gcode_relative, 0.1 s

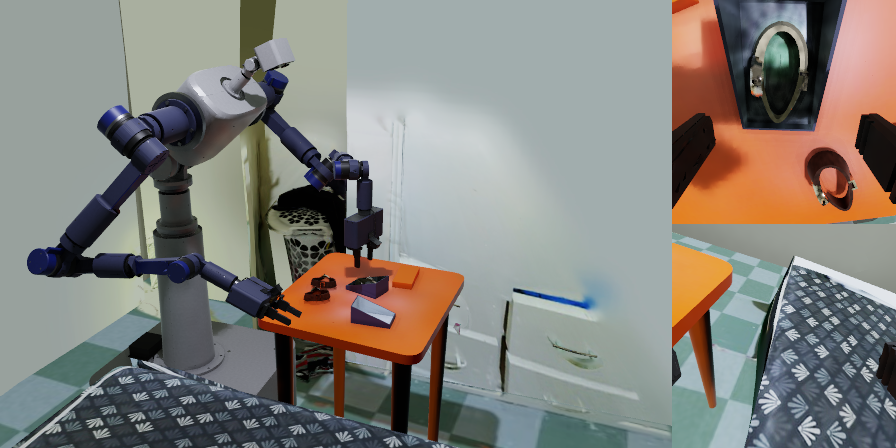R 434 -420 113, 93 0 -37, 11 -96 27, 82. L 486 3 101, 0 0 -100, -27 -96 0, 62. Camera 1010 -1676 858, -32 88 -34, 94 34 0

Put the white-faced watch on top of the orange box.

T2 G91 G1 X-19.1 Y-4.9 Z-6.5 A0.3 B0.0 C3.9 S61.4
